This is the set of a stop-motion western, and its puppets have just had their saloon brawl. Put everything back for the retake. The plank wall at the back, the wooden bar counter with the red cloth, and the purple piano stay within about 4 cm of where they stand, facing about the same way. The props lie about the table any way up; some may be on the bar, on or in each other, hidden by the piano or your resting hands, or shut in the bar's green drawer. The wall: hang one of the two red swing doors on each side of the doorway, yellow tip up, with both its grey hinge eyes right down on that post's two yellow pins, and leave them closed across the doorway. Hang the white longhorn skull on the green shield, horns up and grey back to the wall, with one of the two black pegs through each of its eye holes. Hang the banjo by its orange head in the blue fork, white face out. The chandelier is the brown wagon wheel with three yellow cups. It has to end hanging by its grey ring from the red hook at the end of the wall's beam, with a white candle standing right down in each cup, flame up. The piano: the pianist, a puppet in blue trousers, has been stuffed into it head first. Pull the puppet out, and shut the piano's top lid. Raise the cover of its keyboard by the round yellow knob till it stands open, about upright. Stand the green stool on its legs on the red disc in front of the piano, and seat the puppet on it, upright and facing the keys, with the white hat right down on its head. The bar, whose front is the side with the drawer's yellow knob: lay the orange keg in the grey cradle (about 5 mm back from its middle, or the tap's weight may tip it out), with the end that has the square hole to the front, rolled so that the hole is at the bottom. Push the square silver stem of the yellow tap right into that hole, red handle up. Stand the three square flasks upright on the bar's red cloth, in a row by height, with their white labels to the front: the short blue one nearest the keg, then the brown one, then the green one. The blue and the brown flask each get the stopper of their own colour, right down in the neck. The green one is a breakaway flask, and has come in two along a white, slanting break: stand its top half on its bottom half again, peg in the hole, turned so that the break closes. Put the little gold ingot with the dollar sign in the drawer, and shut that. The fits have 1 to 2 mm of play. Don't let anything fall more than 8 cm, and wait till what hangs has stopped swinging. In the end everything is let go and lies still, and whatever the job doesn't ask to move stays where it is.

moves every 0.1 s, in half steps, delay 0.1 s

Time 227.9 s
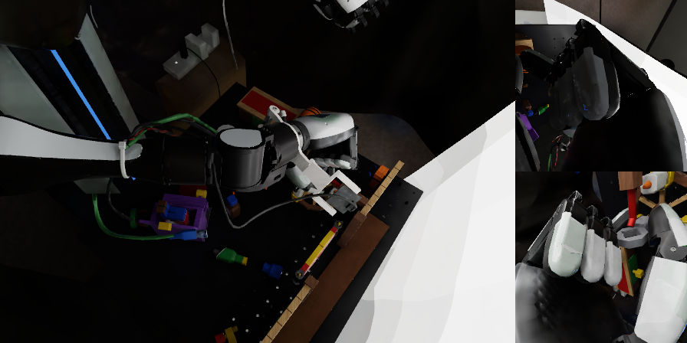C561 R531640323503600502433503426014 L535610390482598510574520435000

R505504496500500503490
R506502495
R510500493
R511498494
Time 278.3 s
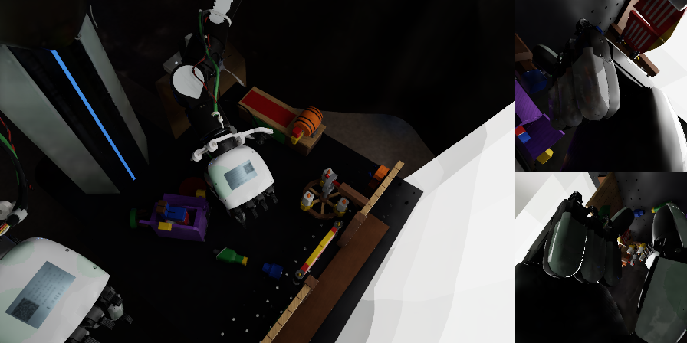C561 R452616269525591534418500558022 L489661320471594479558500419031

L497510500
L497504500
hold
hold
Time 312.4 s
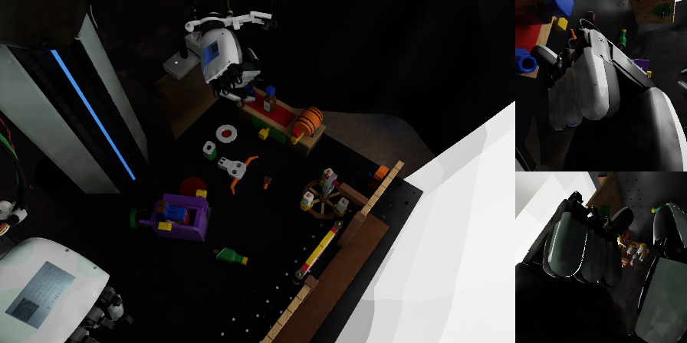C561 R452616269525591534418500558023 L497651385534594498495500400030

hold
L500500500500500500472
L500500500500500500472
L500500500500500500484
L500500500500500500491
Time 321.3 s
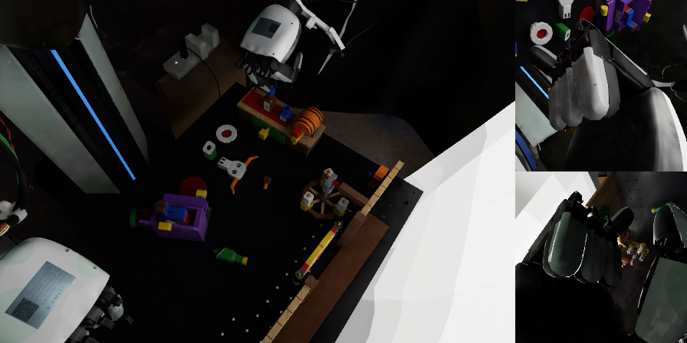C561 R452616269525591534418500558023 L509636376487598513437502422023

hold
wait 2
L497512500
L496522501500498500500
L496528505
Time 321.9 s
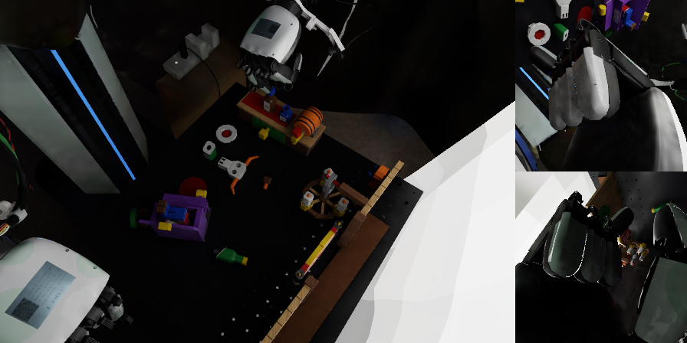C561 R452616269525591534418500558023 L509637376487599511437501422023

L498526507504496499500
L496520505
L497512502
L497512502
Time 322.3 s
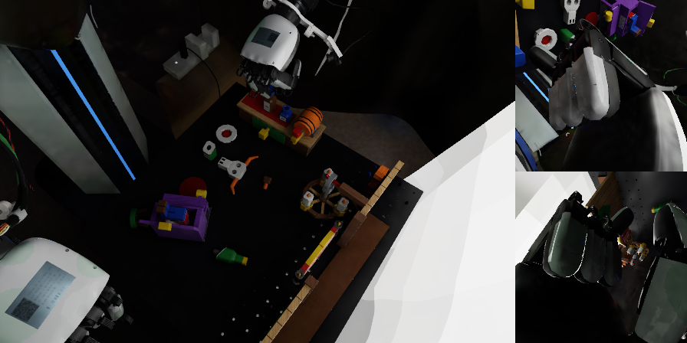C561 R452616269525591534418500558023 L509640376487598513439502421023

L498514501
L498518504
L498514504
L500508503
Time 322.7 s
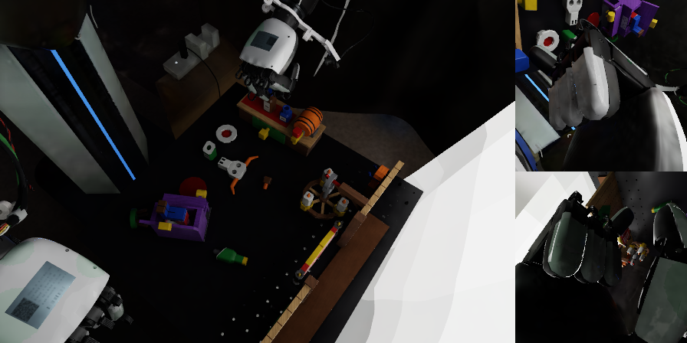C561 R452616269525591534418500558023 L508642376487598512438502421023

hold
hold
hold
L500502500500500500474
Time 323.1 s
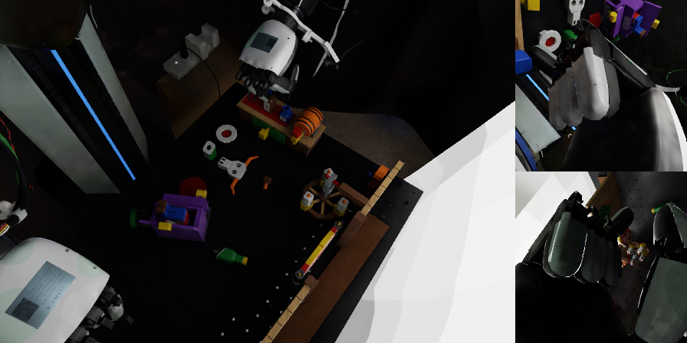C561 R452616269525591534418500558023 L508643377487598513438502421023

L500502500500500500474
L500502500500500500486
L501500502500500500490
L501500502502500499491
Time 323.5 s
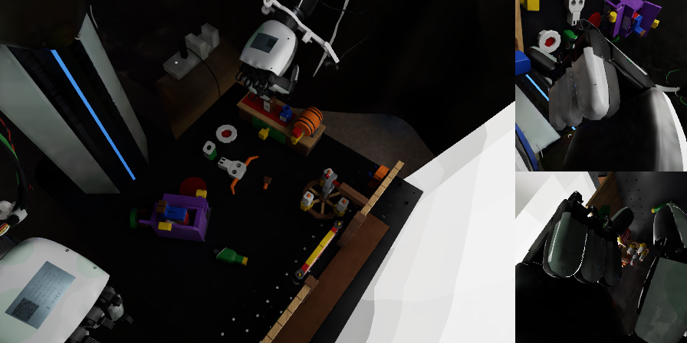C561 R452616269525591534418500558023 L508643376487598513438502421014

L500500500502500499491
hold
hold
hold
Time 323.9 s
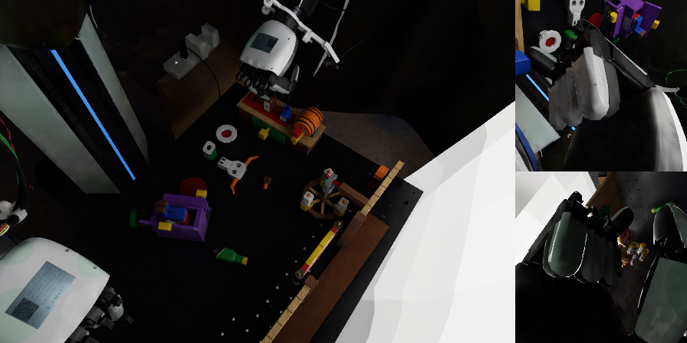C561 R452616269525591534418500558023 L508643377487598513439502421014

hold
L500492503
L497484502
L497476500
L499470498
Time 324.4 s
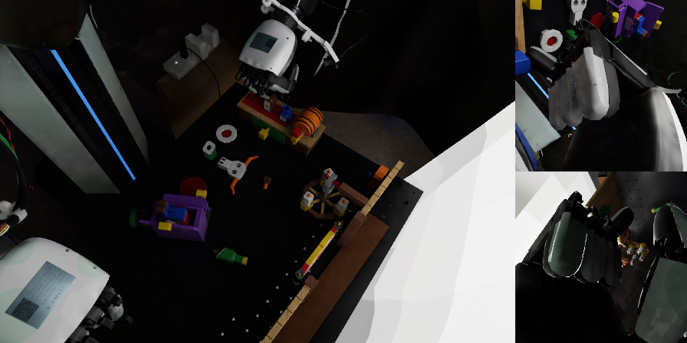C561 R452616269525591534418500558023 L508642377488598515439504421014

L499478498
L499488498
L498494501
L498496501
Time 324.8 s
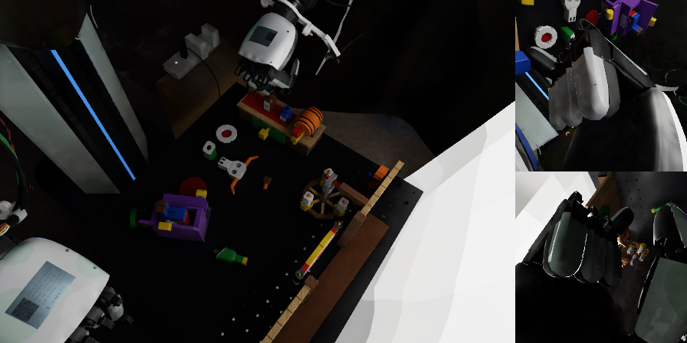C561 R452616269525591534418500558023 L508639377488598514439504421014

L498496501
hold
hold
hold
hold
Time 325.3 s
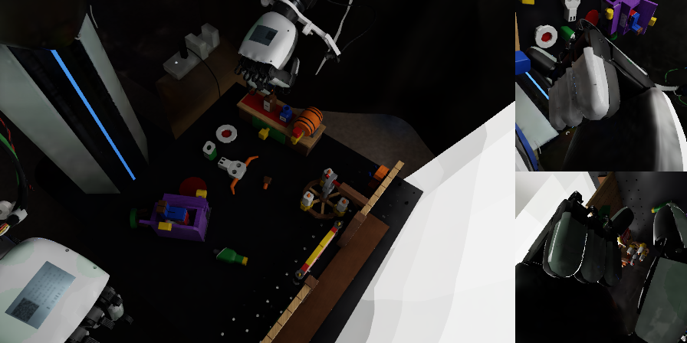C561 R452616269525591534418500558023 L508639377488598514438504421014

hold
L515494486500498503491
L528490477
L531490471
L524500472498498501491
L518508477
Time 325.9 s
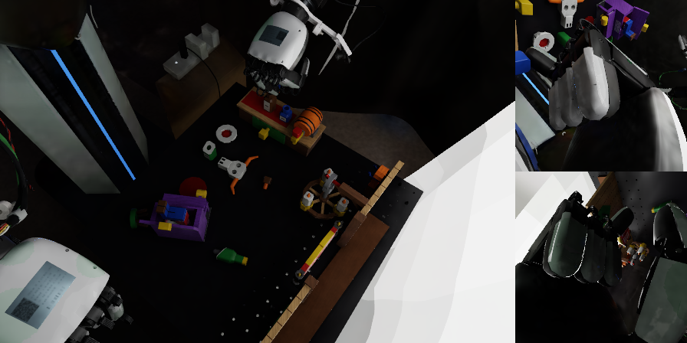C561 R452616269525591534418500558023 L512637374486598513440502420014

L514512482
L513514488
L510512487503498500491
L510512490
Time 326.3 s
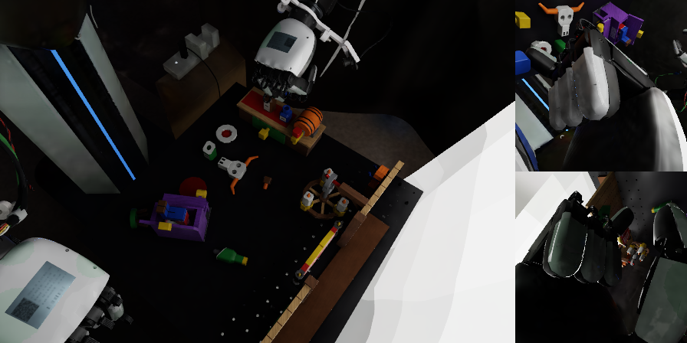C561 R452616269525591534418500558023 L515638371486598513441502420014

L509512488
L510512490
L505508494
L502506496
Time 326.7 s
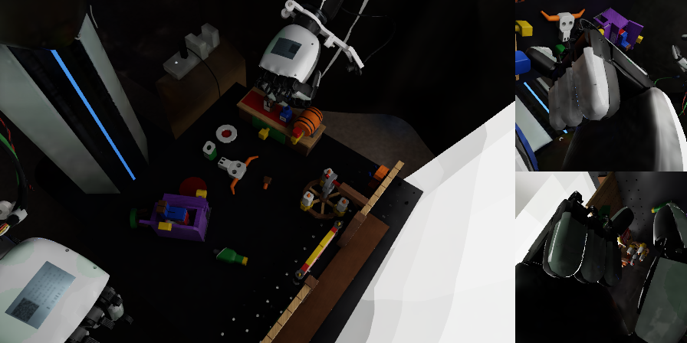C561 R452616269525591534418500558023 L517640370485598513441502419014

hold
hold
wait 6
L500506500
L498512501
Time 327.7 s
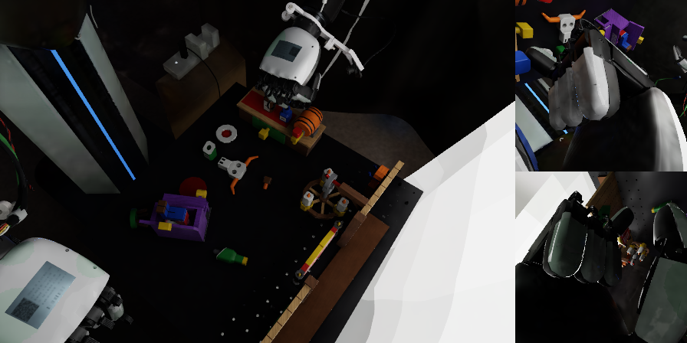C561 R452616269525591534418500558023 L517641369485598513441502419014

L500510503
L500510503
L498512501503498500491
L500510503
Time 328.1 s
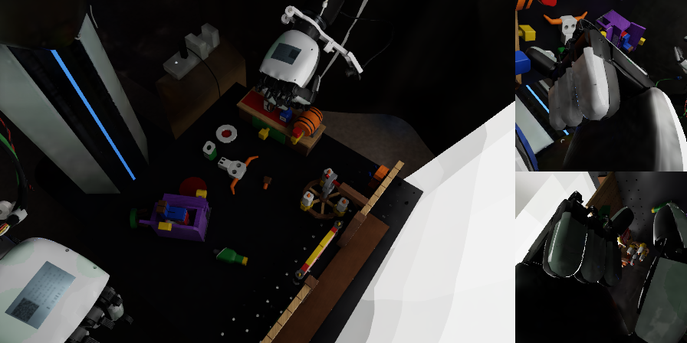C561 R452616269525591534418500558023 L517643370485598513441502419014

L498506501
hold
hold
hold
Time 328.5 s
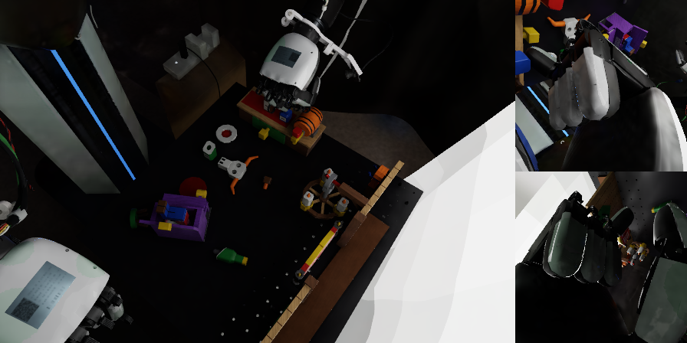C561 R452616269525591534418500558023 L517644370485598514442503419014

hold
hold
L498500501
L497498502
L497498502
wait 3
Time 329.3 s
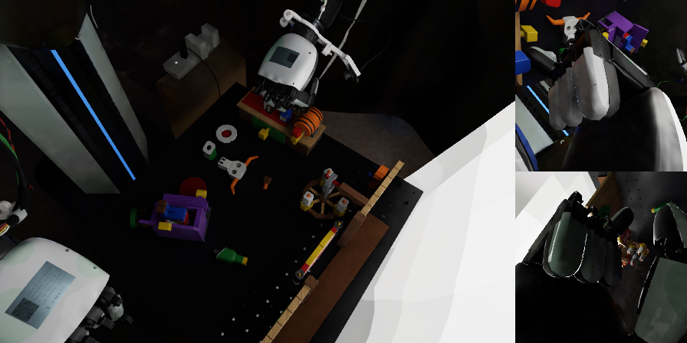C561 R452616269525591534418500558023 L516644370485598515442503419014

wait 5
L500500500500502500491
L502506499
L503512498
L503510500
L500512500
L500512497
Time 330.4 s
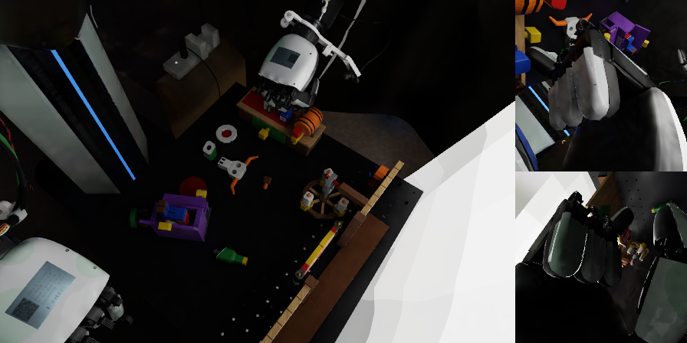C561 R452616269525591534418500558023 L516645370485598514441503419014

L502516499502500499491
L502516499
L499510498
L499506498
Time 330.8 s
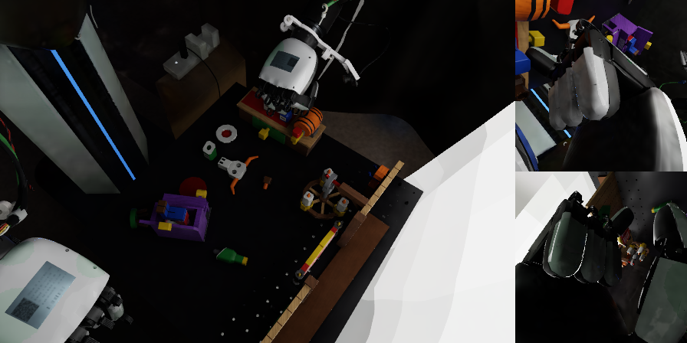C561 R452616269525591534418500558023 L517647370486598515441504419014

hold
hold
hold
hold
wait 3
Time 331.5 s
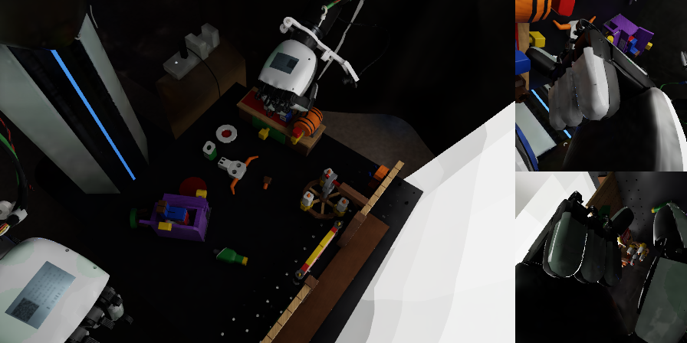C561 R452616269525591534418500558023 L516647370486598515441504419014

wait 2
L500500500500500500519
L500500500500500500519
L500500500500500500515
L501500502500500500508
L501500502500500500506
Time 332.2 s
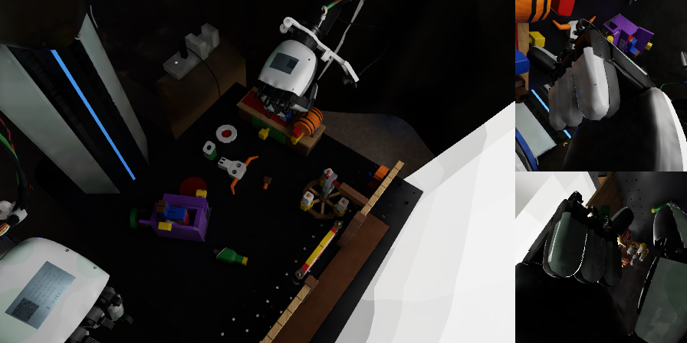C561 R452616269525591534418500558023 L516647370486598515441504419021

L500500500500500500505
L500500500500500500505
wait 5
L500478500
L500456500
L500444487492492499500
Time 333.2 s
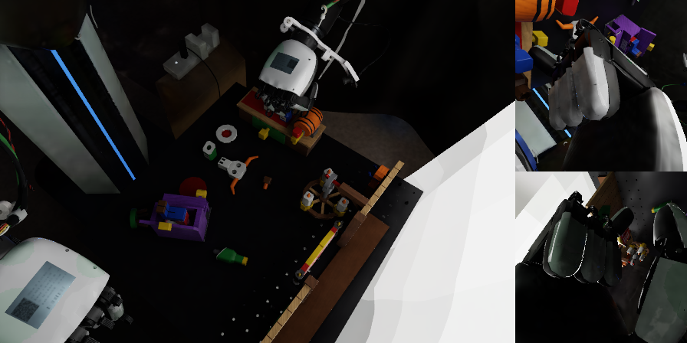C561 R452616269525591534418500558023 L517646371486597517441506419022

L503444480485480496500
L499466478486470495500
L496484481488462494500
L491498482492462496500
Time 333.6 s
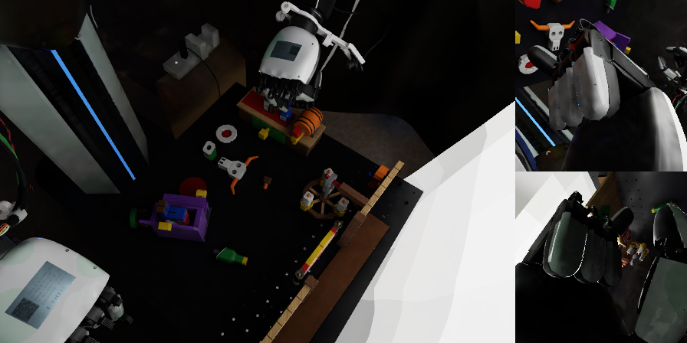C561 R452616269525591534418500558023 L516638366486599507454500411023

L491504484494462499500
L491508484496464498500
L491508484497464500500
L487510482498464501500
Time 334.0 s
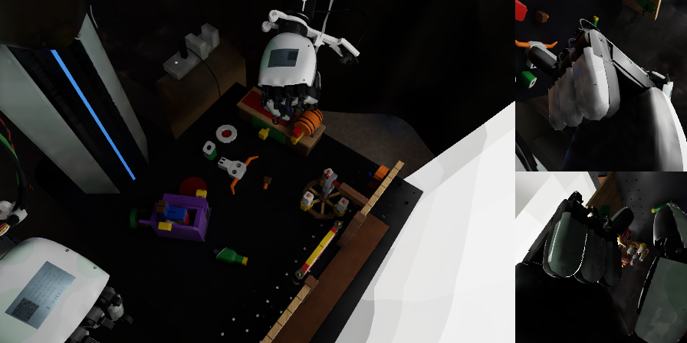C561 R452616269525591534418500558023 L515639361486599499477496403023

L487512480497464500500
L485514476497464500500
L485516476500462503500
L482516473500462503500
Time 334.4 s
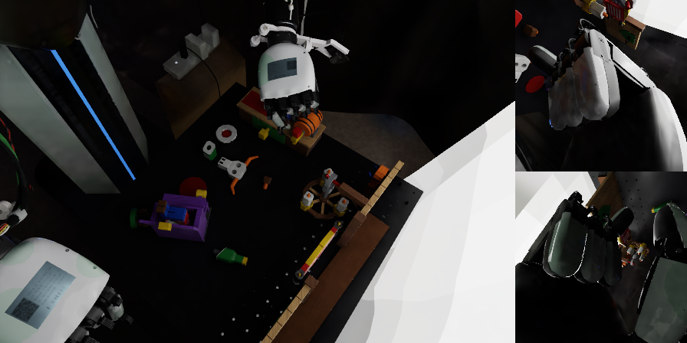C561 R452616269525591534418500558023 L514641357487599493504494400023

L480516470498464504500
L476518468498464504500
L476520468500464503500
L475520466501464504500
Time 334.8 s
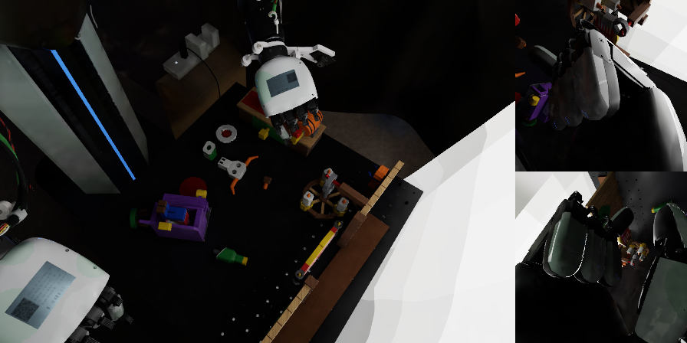C561 R452616269525591534418500558023 L513643353488599489532493405023

L472518463501466504500
L474518462502466503500
L473518461502464503500
L473518458504464502500
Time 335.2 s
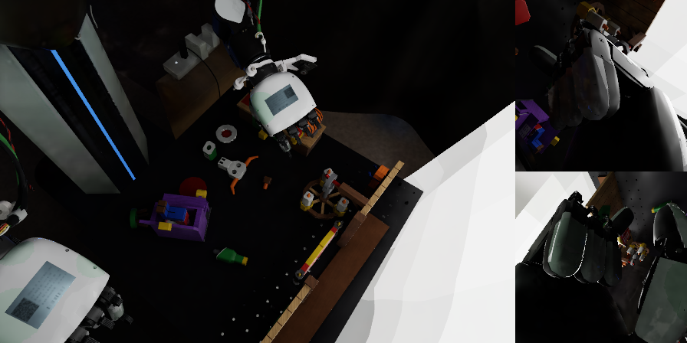C561 R452616269525591534418500558023 L511648348489599488559497419023

L476518458504466499500
L476520458506466498500
L474520459507466500500
L474520459509466498500
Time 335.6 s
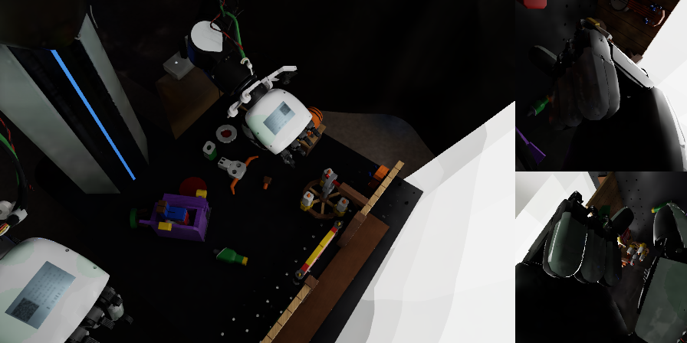C561 R452616269525591534418500558023 L509651344492599490576499435023

L477518462508472497500
L479512468505480496500
L482512476503486498500
L488512481503488498500
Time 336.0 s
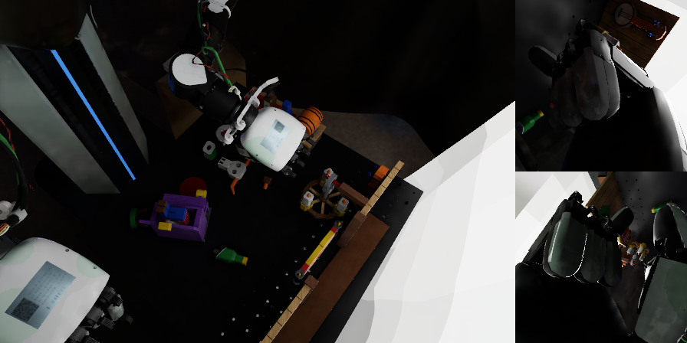C561 R452616269525591534418500558023 L507655340496600494587500450023

L492514486504488499500
L492514489504488499500
L492516489505488496500
L493512490503492498500
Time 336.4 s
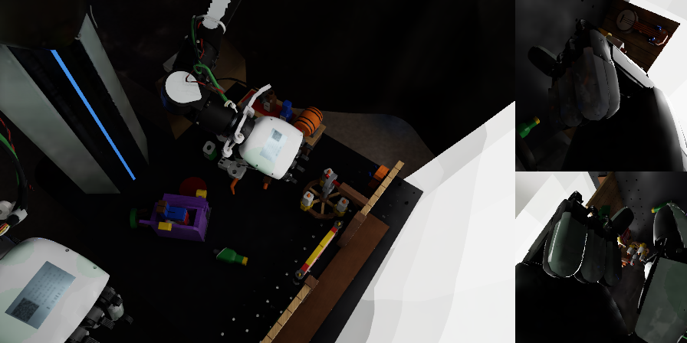C561 R452616269525591534418500558023 L507657338498600497591500458023

L492508493
L496502495
hold
hold
